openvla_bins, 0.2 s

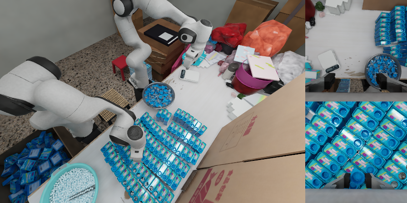R -82 291 772, -1 53 85, -5 85 -53, 28. L 282 -271 872, -2 54 84, -66 63 -42, 78. Camera 957, 0 -53 -85

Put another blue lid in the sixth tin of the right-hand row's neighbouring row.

117 146 118 127 125 123 87 128 128 128 128 128 128 255
